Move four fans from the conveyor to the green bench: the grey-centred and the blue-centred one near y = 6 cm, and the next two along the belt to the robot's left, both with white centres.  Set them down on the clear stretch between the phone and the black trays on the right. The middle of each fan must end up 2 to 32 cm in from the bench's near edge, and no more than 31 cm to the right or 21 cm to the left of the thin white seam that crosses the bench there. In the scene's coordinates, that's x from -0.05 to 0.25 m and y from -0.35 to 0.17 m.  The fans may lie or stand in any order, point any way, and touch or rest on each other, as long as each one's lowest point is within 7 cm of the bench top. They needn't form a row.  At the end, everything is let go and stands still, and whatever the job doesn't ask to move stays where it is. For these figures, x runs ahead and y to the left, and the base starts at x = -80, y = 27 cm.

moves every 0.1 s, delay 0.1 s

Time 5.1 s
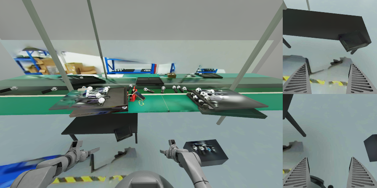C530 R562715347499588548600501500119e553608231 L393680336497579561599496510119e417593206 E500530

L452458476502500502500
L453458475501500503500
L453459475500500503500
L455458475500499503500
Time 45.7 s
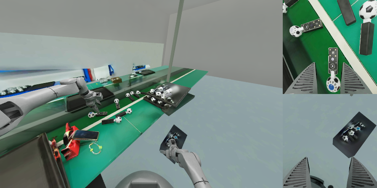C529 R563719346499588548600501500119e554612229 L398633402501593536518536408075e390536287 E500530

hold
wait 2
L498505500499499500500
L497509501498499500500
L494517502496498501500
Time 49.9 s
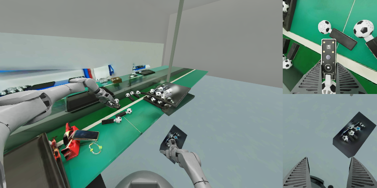C529 R563719346499588548600501500119e554612229 L434633415530588536460546421040e404535304 E500530

L572491494504527505490
L573493490503527506490
L571497485502527508490
L569502481501526510490
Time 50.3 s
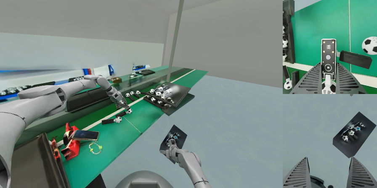C529 R563719346499588548600501500119e554612229 L462630411536589528430545444040e414533311 E500530

L563511476500524511490
L558519473499522512490
L543528474497516511490
L532532477497511509490
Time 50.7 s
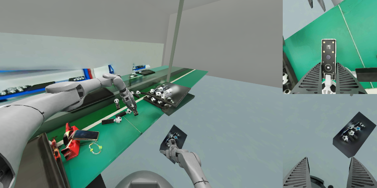C529 R563719346499588548600501500119e554612229 L484635402530594518412534468040e427532317 E500530

L517531484497505506490
L510529488497501503490
L504523493
L503518495
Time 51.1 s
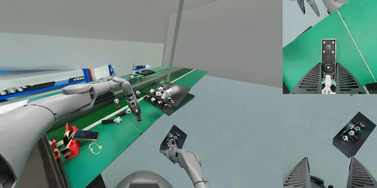C529 R563719346499588548600501500119e554612229 L494647395524597511407526475040e438536320 E500530

L500513499500498501490
L500511499
L500507500e506501501
L499504500e506499501
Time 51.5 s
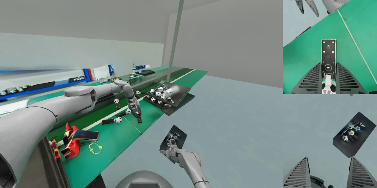C529 R563719346499588548600501500119e554612229 L494652393523597510406525475040e439538320 E500530

L501498504
L501498504
L499499503
L499499503
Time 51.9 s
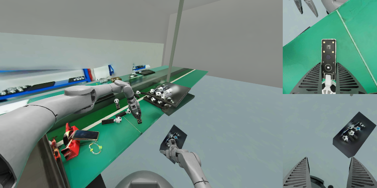C529 R563719346499588548600501500119e554612229 L494652393523597510406525475040e439537320 E500530

L499500502
L500500501
hold
hold
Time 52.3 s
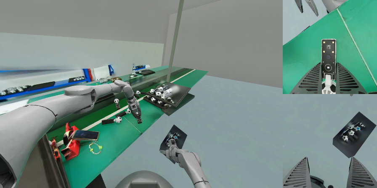C529 R563719346499588548600501500119e554612229 L494652394522597511407525474040e439537320 E500530

hold
L500500500499500500537e505500501
L500500500499500500537e505500501
L500501498499501501532
L500501498500501501507
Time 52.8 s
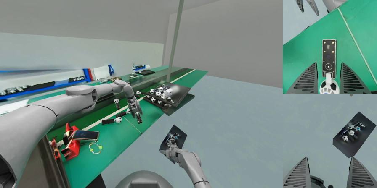C529 R563719346499588548600501500119e554612229 L494652395522597511407525473072e440537320 E500530

L499501498
L498501500
L498501502
L496495505501499500500
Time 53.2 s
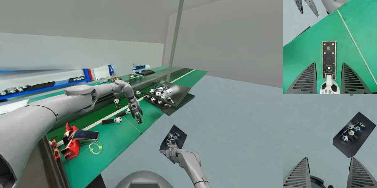C529 R563719346499588548600501500119e554612229 L494652394522597510406524474075e440537320 E500530

L495489508502499500500
L489475517505499500500
L485464525507500500500
L470460534510499502500
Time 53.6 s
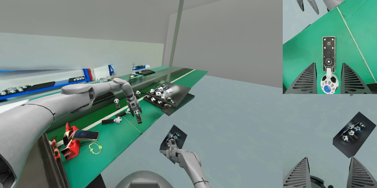C529 R563719346499588548600501500119e554612229 L492646398522596514407525474075e436535319 E500530

L461458537512499503500
L451466538513498504500
L444474539513496505500
L439486536512495506500
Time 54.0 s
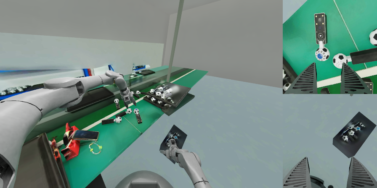C529 R563719346499588548600501500119e554612229 L474633412516594530406524476075e427528317 E500530

L437493534512494507500
L437499532512493508500
L438503531511492509500
L446507525509492508500
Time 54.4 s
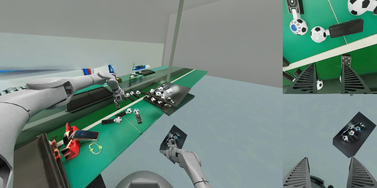C529 R563719346499588548600501500119e554612229 L448631426502589546406517471075e419527313 E500530

L454507520508493507500
L468506514506495505500
L482504508503497503500
L493502504
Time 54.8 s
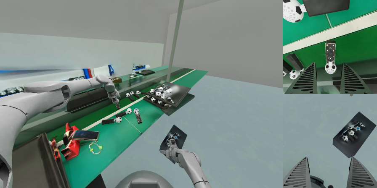C529 R563719346499588548600501500119e554612229 L431633433490584554407511464075e417530313 E500530

L498500502e498505499
Le497505498
L499505497
L499504497
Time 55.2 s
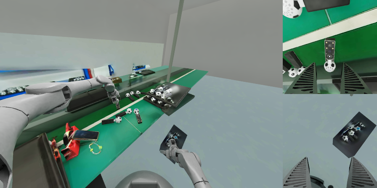C529 R563719346499588548600501500119e554612229 L431632435489583555408512464075e417531313 E500530

hold
hold
hold
hold
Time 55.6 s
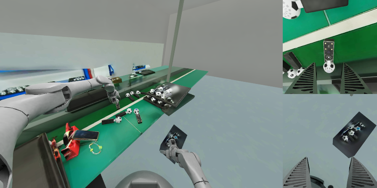C529 R563719346499588548600501500119e554612229 L430633434489583555408511464075e417532313 E500530

hold
L500504503
L500508505501499500500
L500518509503498501500
L499525514504498501500
L499529515504498501500
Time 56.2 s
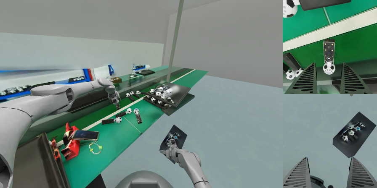C529 R563719346499588548600501500119e554612229 L430637436488582556408511463075e419534313 E500530

L498530515504498502500
L499526512504499501500
L501520509504499501500
L499514507503499501500
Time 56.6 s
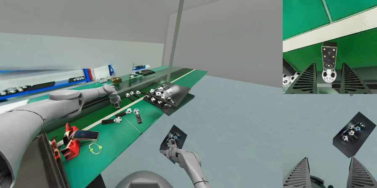C529 R563719346499588548600501500119e554612229 L429649441485579560408511463075e428541317 E500530

L500511506
L499507506502499500500
L500506504
L499503503
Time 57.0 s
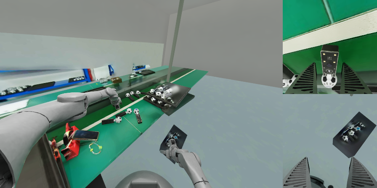C529 R563719346499588548600501500119e554612229 L430653443484577561408511462075e432544317 E500530

L498500503
L498498503
L499498503
L499498502
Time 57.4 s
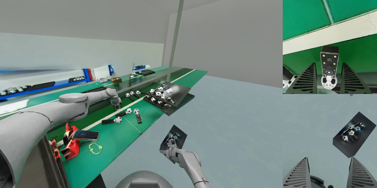C529 R563719346499588548600501500119e554612229 L429654443484577561408511462075e433545318 E500530

L499498502e496501499
L499499502
L499502499
hold
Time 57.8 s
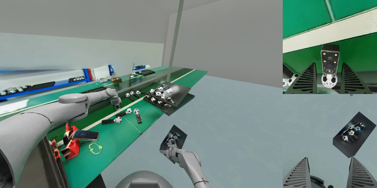C529 R563719346499588548600501500119e554612229 L429654444484577562408511462075e432545317 E500530

hold
hold
hold
hold
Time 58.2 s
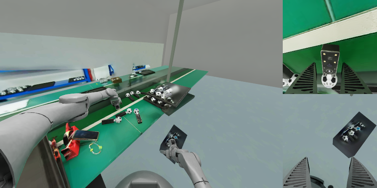C529 R563719346499588548600501500119e554612229 L429654444484577562408511462075e433545317 E500530

hold
hold
L499501499500500501460
L500501499500500500460
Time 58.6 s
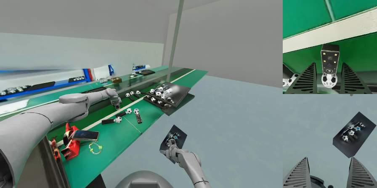C529 R563719346499588548600501500119e554612229 L429654444484577562408511462065e432545317 E500530

L501500500501500500460
L501500501501500500460
L501500501500500500460
L501500501500500500460
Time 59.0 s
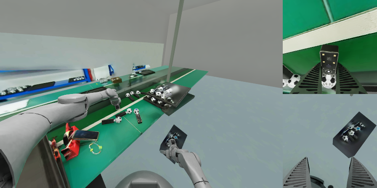C529 R563719346499588548600501500119e554612229 L429654443483577562408511462041e432545317 E500530

L500493501
L499487501
L502474502
L507465503500499501490
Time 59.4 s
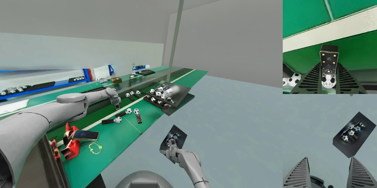C529 R563719346499588548600501500119e554612229 L429651443483577562408510462041e431544317 E500530

L523462504
L539463504501501501490
L556469503501503501490
L565474503501503501490
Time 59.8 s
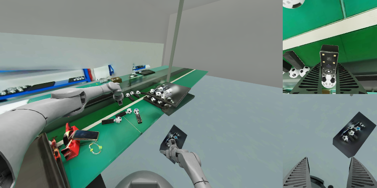C529 R563719346499588548600501500119e554612229 L437640444482577561408508462041e429539317 E500530

L571482501501503500490
L573487499502503499490
L573494496502504498490
L573500492501504498490
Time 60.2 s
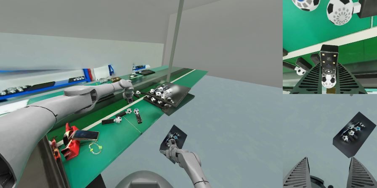C529 R563719346499588548600501500119e554612229 L466633443484576564406508467041e440538320 E500530

L568511487500504498490
L564518486500504497490
L546526485499503498490
L533530486499503499490
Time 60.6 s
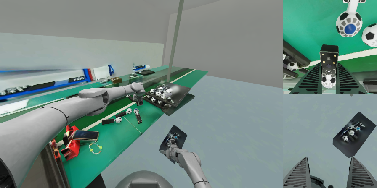C529 R563719346499588548600501500119e554612229 L493637438491576564404511473041e451541320 E500530

L518528489
L510524492
L503518495
L501514497
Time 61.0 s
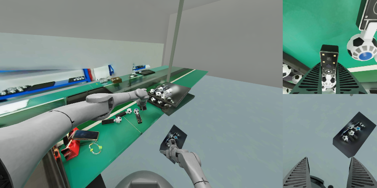C529 R563719346499588548600501500119e554612229 L500648434493577564404511475041e457546319 E500530

L500509499
L500506500
L499503501
hold
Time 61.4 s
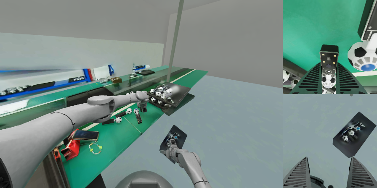C529 R563719346499588548600501500119e554612229 L501652432493577563404511475041e458548319 E500530

L499499502
L499498502
L499498502
hold
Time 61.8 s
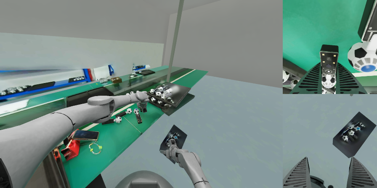C529 R563719346499588548600501500119e554612229 L501652432492577564404511475041e458549319 E500530

hold
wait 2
L500500501500500501536
L500500500500500501536
L500500500500500500531
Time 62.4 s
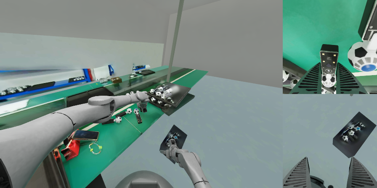C529 R563719346499588548600501500119e554612229 L501652433492576564404511475056e458549319 E500530

L500500500500500500507
hold
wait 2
L498495501
L498491502
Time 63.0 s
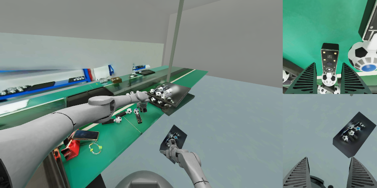C529 R563719346499588548600501500119e554612229 L501652433492576564404511475075e458549319 E500530

L497480504
L497473505
L496468506
L495465506
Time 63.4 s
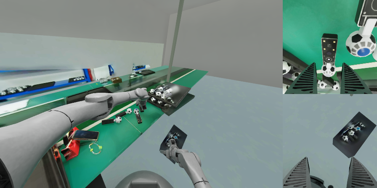C529 R563719346499588548600501500119e554612229 L499643435491576564404511474075e455545320 E500530

L495467506
L496470506
L498479503
L500486501
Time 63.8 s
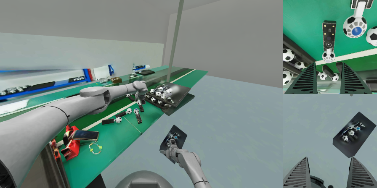C529 R563719346499588548600501500119e554612229 L496631438491576564404511474075e452539320 E500530

L501495499
L502499499
L502501498
L502501498
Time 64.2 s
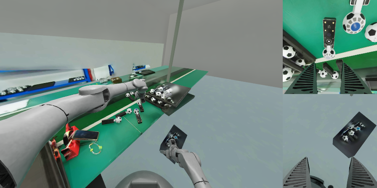C529 R563719346499588548600501500119e554612229 L496629438491576564404511474075e452537321 E500530

L502501498
L502501498
hold
hold
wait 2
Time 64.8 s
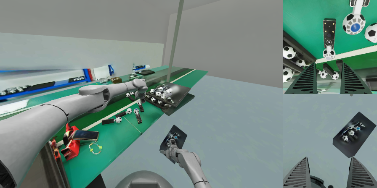C529 R563719346499588548600501500119e554612229 L496629438492576564404511474075e452537321 E500530

hold
hold
hold
hold
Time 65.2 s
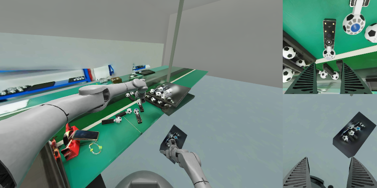C529 R563719346499588548600501500119e554612229 L496629438492576564404511474075e452537321 E500530

hold
hold
hold
hold
